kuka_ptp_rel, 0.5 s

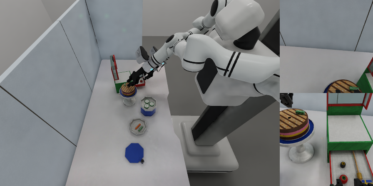R joints -5 86 -124 -116 14 48 34, 346 -248 92, 63 14 -76, 23 -97 1, 28. L joints -109 -124 149 47 132 78 -284, 442 -91 191, 69 8 -72, 13 -99 1, 30. Camera 375 431 730, 0 -64 -77, -100 -1 0

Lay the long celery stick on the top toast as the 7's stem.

R: GRIP(28.6)
L: PTP_REL {A1 -0.34, A2 0.55, A3 2.74, A4 5.20, A5 -6.25, A6 7.59, A7 -12.86}
L: GRIP(28.8)
